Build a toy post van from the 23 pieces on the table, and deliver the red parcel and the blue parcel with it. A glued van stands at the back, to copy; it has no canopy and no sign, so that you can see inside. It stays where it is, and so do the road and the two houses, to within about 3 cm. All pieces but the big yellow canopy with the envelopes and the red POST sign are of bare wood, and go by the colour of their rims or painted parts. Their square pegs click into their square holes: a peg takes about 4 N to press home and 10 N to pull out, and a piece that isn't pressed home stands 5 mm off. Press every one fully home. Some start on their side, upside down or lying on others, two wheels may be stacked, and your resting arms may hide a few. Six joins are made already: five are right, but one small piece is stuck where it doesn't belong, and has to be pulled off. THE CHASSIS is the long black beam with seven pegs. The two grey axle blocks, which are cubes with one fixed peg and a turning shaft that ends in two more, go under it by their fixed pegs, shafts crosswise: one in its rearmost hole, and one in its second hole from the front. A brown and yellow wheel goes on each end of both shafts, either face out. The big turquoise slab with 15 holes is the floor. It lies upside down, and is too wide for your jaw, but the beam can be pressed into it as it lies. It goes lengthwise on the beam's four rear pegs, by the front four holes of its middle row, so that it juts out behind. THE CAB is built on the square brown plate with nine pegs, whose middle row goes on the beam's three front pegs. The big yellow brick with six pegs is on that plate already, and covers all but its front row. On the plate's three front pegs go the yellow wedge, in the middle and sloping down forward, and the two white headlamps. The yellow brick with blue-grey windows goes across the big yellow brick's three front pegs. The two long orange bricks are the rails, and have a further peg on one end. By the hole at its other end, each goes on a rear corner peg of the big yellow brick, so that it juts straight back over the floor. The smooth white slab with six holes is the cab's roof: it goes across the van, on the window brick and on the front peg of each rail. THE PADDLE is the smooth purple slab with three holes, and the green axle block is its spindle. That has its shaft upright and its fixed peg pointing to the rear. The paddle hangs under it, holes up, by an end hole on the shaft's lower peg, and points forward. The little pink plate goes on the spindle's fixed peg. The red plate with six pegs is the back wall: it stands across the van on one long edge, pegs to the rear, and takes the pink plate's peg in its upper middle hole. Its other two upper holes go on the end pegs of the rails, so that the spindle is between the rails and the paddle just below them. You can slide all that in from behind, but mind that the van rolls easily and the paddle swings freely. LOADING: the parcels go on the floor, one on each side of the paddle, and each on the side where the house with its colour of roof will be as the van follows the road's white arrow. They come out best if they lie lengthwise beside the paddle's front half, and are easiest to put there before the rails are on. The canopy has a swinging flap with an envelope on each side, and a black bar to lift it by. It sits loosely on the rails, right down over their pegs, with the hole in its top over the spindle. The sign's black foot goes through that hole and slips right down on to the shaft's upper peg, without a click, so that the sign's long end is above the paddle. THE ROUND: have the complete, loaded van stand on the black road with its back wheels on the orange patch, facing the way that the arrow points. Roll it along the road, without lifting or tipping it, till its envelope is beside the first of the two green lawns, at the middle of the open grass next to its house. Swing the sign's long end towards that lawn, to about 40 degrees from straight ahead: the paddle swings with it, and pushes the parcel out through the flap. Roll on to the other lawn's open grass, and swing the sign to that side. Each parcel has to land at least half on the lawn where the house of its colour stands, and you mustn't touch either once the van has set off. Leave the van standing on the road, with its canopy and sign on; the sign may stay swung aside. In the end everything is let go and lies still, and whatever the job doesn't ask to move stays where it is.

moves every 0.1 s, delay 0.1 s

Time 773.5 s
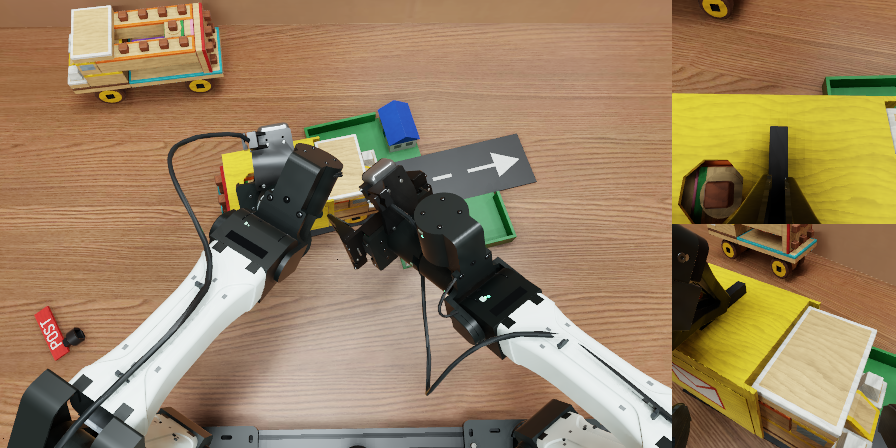C570 R510676323441544568576499566093 L482681335486568572598499520009

L498493505
L497496506
L498498506
L498501506
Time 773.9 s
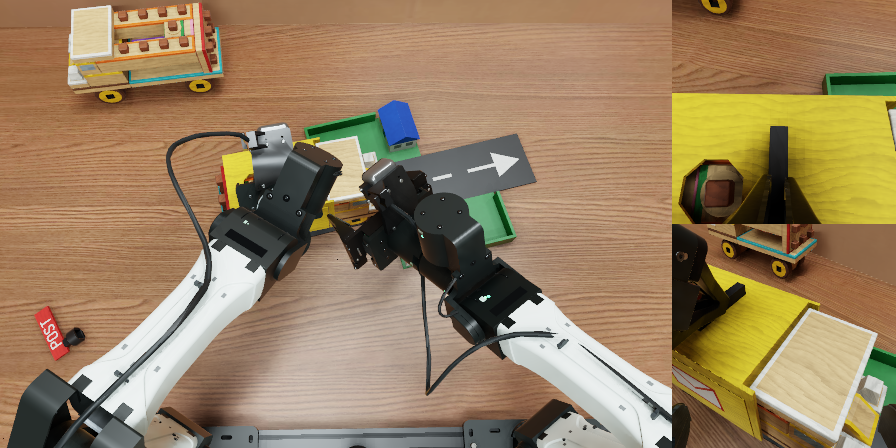C570 R510676323441544568576499566093 L482681334487569571598499520009

L498504506
L498507505
L498510505
L498510505
L497510505
L497510505
L497507504
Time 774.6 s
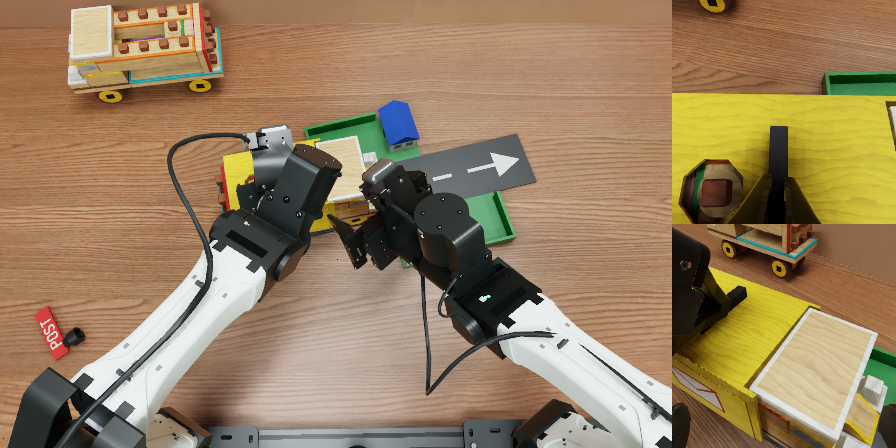C570 R510676323441544568576499566093 L482682335487569571598499519009

L497506504
L497506504
L497506503
L498505502
